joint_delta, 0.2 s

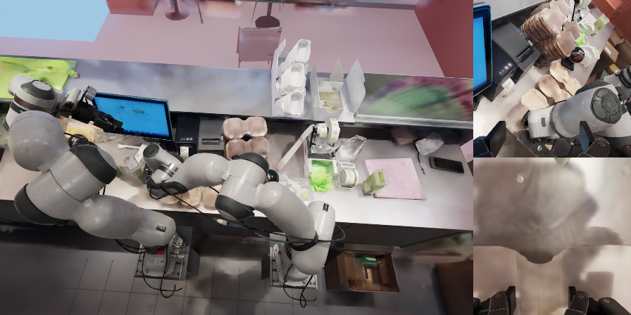R joints 70 44 -6 -93 5 136 -28, 284 315 44, 0 -2 -100, 100 -1 0, 53. L joints -11 -8 54 -116 -30 76 87, 372 456 411, 1 -77 -64, -71 -46 54, 82. Camera -180 -33 1250, 47 2 -88, 6 -100 2

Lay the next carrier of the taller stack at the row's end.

R497531505527507516502499 L500500500500500500500501
